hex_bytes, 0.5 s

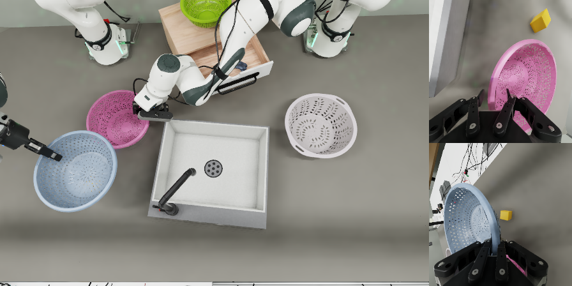R -565 808 247, 47 85 -23, -77 52 36, 12. L -320 958 466, -45 89 -9, -88 -46 -12, 58. Camera 1026, -3 94 34, 100 4 0

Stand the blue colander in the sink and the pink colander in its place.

5FA65C9527F0813816FFF7FB7F87A08097FF803580
